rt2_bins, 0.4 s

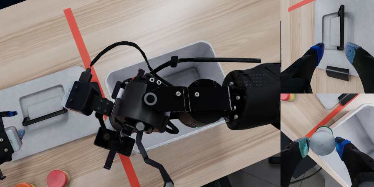R 257 -8 198, 15 21 -97, 76 -65 -2, 40. L 355 181 96, 35 -64 -69, -88 3 -48, 35. Camera 134 -7 817, 25 -10 -96, -37 -93 0

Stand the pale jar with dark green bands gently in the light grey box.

0 138 91 126 126 128 86 255 128 128 128 128 128 128 154
